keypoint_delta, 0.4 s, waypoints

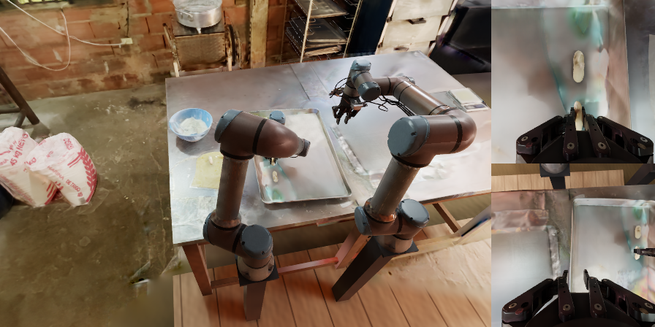R 482 932 1064, -1 100 -1, -99 -1 -11, 36. L 146 1146 984, 0 100 0, -100 0 -8, 16. Camera 1167, 0 76 64, 100 0 0

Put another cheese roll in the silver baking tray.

R500500500496500500505500501 L500500501466500495532500501
